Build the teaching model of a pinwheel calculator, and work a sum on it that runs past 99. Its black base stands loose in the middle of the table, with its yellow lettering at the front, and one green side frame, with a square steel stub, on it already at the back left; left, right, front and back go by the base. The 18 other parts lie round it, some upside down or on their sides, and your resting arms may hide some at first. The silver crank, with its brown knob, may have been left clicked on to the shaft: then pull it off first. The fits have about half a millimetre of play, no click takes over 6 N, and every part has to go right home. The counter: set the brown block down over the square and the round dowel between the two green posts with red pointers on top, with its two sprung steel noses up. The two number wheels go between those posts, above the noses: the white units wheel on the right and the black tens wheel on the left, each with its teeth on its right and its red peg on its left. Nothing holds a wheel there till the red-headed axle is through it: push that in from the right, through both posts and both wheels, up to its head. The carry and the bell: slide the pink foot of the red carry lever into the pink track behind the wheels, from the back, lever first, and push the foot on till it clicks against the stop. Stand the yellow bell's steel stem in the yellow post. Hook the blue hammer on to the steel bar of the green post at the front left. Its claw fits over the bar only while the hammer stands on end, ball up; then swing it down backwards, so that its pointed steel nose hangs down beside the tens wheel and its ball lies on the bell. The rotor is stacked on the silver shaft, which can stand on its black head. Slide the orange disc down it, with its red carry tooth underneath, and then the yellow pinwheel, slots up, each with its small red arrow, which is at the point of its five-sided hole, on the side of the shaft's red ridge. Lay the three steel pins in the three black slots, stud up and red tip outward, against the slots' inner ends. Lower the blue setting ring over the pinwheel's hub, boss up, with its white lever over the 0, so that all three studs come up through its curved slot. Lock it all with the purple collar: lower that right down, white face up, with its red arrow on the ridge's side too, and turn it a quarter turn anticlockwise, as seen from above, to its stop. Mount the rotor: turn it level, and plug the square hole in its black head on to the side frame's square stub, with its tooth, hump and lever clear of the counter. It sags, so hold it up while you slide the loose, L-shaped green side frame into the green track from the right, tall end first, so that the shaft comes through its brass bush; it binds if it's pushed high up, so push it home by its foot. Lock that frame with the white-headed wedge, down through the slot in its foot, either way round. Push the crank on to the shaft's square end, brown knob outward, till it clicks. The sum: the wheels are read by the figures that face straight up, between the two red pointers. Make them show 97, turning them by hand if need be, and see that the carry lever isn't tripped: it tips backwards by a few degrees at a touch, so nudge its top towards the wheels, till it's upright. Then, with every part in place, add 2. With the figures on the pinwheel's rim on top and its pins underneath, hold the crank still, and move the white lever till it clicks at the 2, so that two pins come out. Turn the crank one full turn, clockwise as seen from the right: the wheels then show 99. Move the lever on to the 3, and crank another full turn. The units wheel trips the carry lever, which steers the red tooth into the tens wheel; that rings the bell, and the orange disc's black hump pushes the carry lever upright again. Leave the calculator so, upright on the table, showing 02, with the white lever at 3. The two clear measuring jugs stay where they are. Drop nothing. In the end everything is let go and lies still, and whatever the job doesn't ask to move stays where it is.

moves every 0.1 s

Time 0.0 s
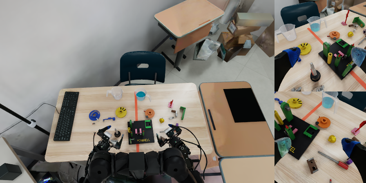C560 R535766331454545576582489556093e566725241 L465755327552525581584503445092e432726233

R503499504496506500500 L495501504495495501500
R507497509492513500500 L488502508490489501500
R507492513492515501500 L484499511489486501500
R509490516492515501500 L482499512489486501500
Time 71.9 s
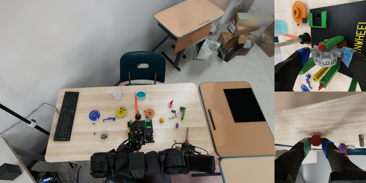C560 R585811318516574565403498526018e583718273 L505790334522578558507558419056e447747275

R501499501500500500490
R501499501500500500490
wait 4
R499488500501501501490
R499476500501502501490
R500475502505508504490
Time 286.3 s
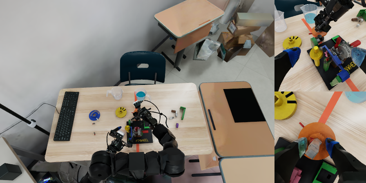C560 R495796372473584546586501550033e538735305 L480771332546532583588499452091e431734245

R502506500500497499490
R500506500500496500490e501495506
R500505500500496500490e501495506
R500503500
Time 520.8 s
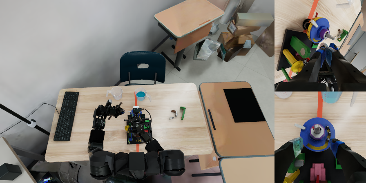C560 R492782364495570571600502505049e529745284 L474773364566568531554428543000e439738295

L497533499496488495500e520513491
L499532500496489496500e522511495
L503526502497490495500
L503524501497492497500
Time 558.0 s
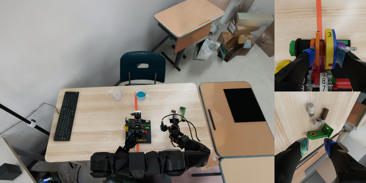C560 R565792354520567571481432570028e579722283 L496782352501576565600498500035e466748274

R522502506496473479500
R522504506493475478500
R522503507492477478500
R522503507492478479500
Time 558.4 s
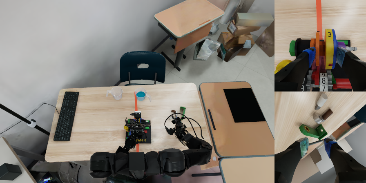C560 R571793357514568572442447562028e581719285 L496782352501576565600498500035e466748274

R521504506493481480500
R520505506493484481500e498502502
R516505505493487483500e497505501
R514504505494490485500
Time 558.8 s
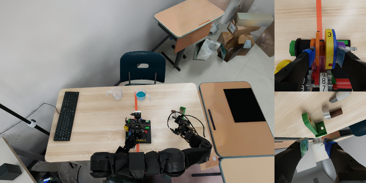C560 R578794360516571569415474547028e580718288 L496782352501576565600498500035e466748274

R512506503493489485500
R512505505494489484500
R512507509495492487500
R511512509495494490500
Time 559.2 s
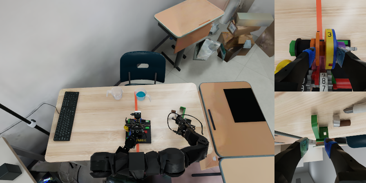C560 R582798362521573565407495535028e578720291 L496782352501576565600498500035e466748274

R509507507498497495500
R506502502
R505500499
R503500499
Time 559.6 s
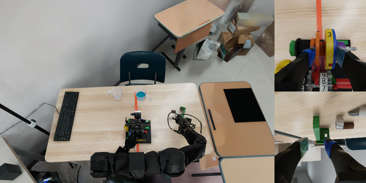C560 R583799363521573565406497534028e576721293 L496782352501576565600498500035e466748274

R502500499
R503500499
R502500499
R502499500
hold
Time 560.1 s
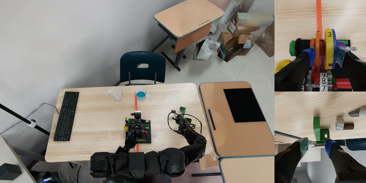C560 R583799363521573565406497534028e576721294 L496782352501576565600498500035e466748274

R502503504
R503507508
R503509510500501499500
R503510510
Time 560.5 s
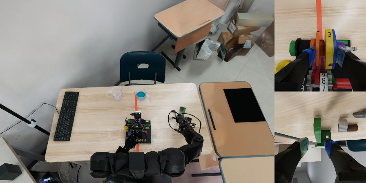C560 R585802366522573565406498534028e573723296 L496782352501576565600498500035e466748274

R502506506
R504505504
R503506505
R502506506
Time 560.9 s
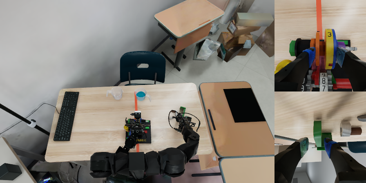C560 R585805368522573565406498535028e569726298 L496782352501576565600498500035e466748274

R501503504
R502503503
R501504504
R500505505
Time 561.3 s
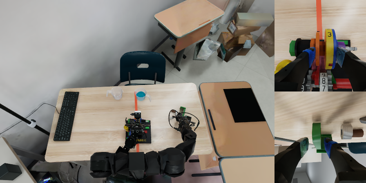C560 R586806370522573565406498534028e565728300 L496782352501576565600498500035e466748274

R502505505
R502503502
R502500500
R501500500500500499472
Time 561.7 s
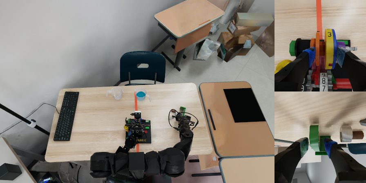C560 R585807371522573565406498534021e562729302 L496782352501576565600498500035e466748274

R500500500500500500472
R501500500500500500486
R501500500500500500487
R501500500500500499487
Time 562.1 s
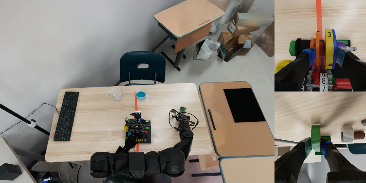C560 R586807371522573565406498534014e562729302 L496782352501576565600498500035e466748274

R501499500500500500487
hold
hold
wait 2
R499500500501500500514
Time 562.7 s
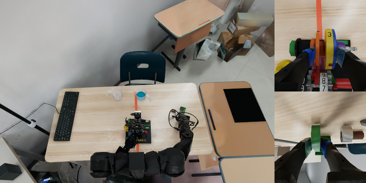C560 R585807371522573565406498534015e562729302 L496782352501576565600498500035e466748274

R500500500501500500507
hold
hold
hold
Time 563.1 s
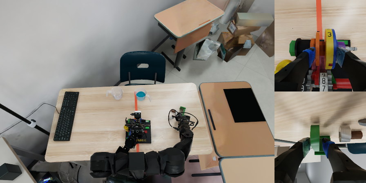C560 R585807371522573565406498534021e562729302 L496782352501576565600498500035e466748274

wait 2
R501498502
R501495504
R501496504
R501496505
R500498502
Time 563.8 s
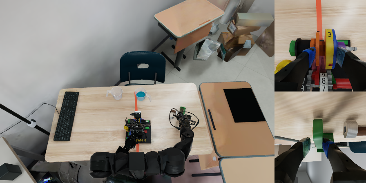C560 R587805372523572565406498535021e562728303 L496782352501576565600498500035e466748274

hold
R497500501499499500479
R498500501499500500479
R499500501500500500489
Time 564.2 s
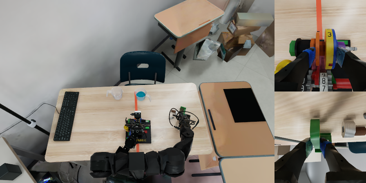C560 R586806372522573565406498534012e563728302 L496782352501576565600498500035e466748274

R500500500500500500489
R500500500500500500489
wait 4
R498488497
R497476494
R494479493502504507490
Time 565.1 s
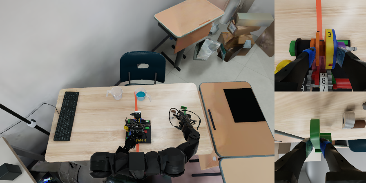C560 R587800371524573565407498536012e570724299 L496782352501576565600498500035e466748274

R489488493503510514490
R486492493503513517490
R487493491504514517490
R491489489505517519490
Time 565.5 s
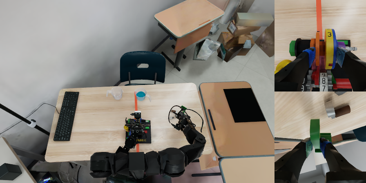C560 R581796368518574565419474552012e576721294 L496782352501576565600498500035e466748274

R488489487505519521490
R484489486505520523490
R481489485506521524490
R482490484506522524490
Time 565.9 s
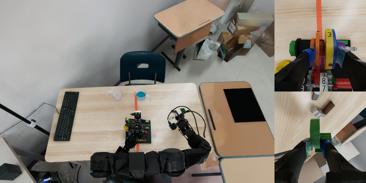C560 R576793363514574566447449568012e579721287 L496782352501576565600498500035e466748274

R481491483506521524490
R480491484506521524490
R480492484506521524490e500506477
R480493484506521524490e498508477
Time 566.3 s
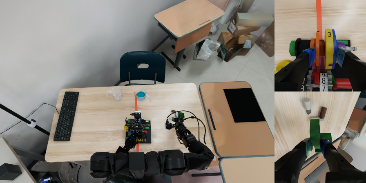C560 R568789355510572568497432573012e580722277 L496782352501576565600498500035e466748274

R480494483506522525490
R476496483506522526490
R478496483506522525490
R479498483506522524490
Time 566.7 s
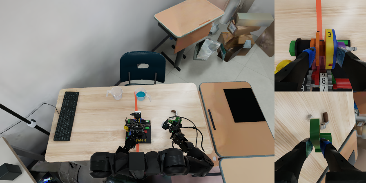C560 R559788349506569572544433560012e578725269 L496782352501576565600498500035e466748274

R480499484506522524490
R480501484506522525490
R481501485506522525490
R482502486506521525490
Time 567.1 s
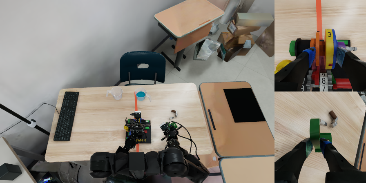C560 R551788343506565576580451535012e573730261 L496782352501576565600498500035e466748274

R484503487506521524490
R488504489505519521490
R490504490504517519490
R493504493504515516490
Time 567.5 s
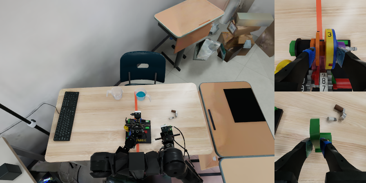C560 R545789339507561579597477510012e565735254 L496782352501576565600498500035e466748274

R494506493503514514490
R496507493503514514490e476508486
R497507494503514514490e475507486
R498514495502510510490
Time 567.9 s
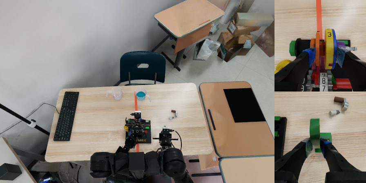C560 R543791337509559580600494492012e557737249 L496782352501576565600498500035e466748274

R498520496501506507490
R500515497499503503490
R501504500
R501497503
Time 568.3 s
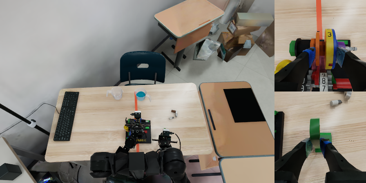C560 R543797335510561579599500487012e553739249 L496782352501576565600498500035e466748274

R500498501
R500498501
R500498502
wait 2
R500501501
R500504501
R501506500
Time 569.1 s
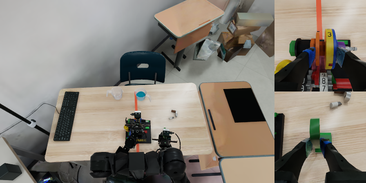C560 R543797336510560580599500487012e553739249 L496782352501576565600498500035e466748274

R500507499
R500504499
R499502499
R499502499
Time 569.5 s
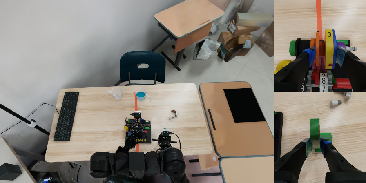C560 R543799336511560579599500487012e553739250 L496782352501576565600498500035e466748274

R499502499
R499502499
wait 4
R500500500500500500519
R500500500500500500519
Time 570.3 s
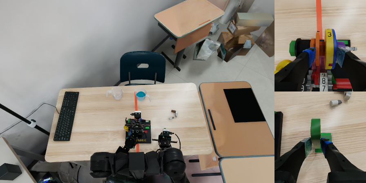C560 R543799336511560580599500487022e552739250 L496782352501576565600498500035e466748274

R500501500500500500514
hold
hold
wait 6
R499492490
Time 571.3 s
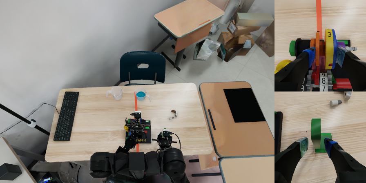C560 R543798336510559580599500487029e553739249 L496782352501576565600498500035e466748274

R498485480
R499486480500495501500
R502490487501489500500
R506494495502484500522
